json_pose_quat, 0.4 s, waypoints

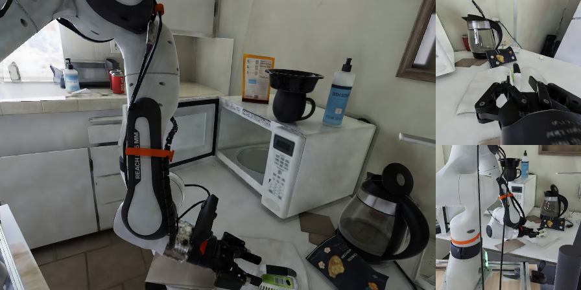R 462 -310 57, 56 -78 -27, -81 -58 0, 57. Camera 66 -495 542, 70 60 -39, 68 -73 8
{"arm": {"position": [0.462, -0.310, 0.057], "rotation": [0.275, 0.711, -0.363, 0.536], "gripper": 0.057}}

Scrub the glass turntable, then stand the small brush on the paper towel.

{"arm": {"position": [0.442, -0.281, 0.109], "rotation": [0.273, 0.714, -0.359, 0.536], "gripper": 0.058}}
